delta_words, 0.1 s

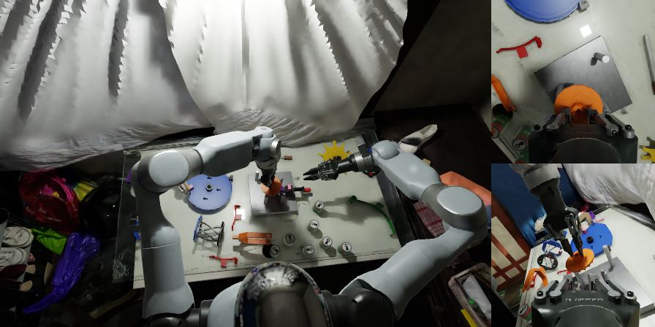R 231 1023 477, -91 41 -10, 9 42 90, 25. L 97 1070 466, 16 99 -3, 40 -3 92, 26. Camera 1230, 0 89 46, 100 0 0

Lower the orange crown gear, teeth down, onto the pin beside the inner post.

R right 0 tipaway 0 L right 7 down 1 away 4 tipnear 1 close 26
